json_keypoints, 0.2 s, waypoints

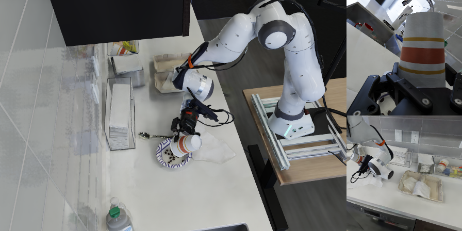R 530 183 287, 30 95 -2, 71 -21 67, 79. Camera 651 839 1284, -8 -63 -77, -99 12 0
{"arm": {"points": [493.9, 68.3, 289.5, 494.5, 193.1, 254.0, 564.8, 172.5, 320.4]}}

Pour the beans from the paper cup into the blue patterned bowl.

{"arm": {"points": [503.4, 63.3, 285.9, 503.3, 189.2, 254.4, 576.3, 166.0, 317.1]}}
